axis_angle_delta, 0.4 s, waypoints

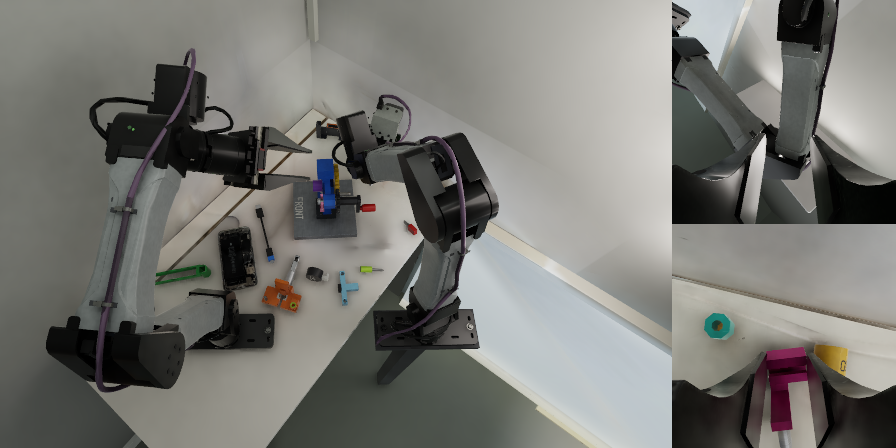R 405 -139 42, 71 -39 -58, -45 -89 5, 32. L 178 34 332, 25 -78 -57, 84 -12 53, 36. Camera -192 -8 837, 47 -2 -88, -2 -100 1

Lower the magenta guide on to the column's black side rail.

right position: 0.9 0.8 2.9; rotation: 0.31 -0.94 -0.11 4.4; gripper: 1.7
left rotation: -0.30 0.92 -0.24 0.1; gripper: 3.7
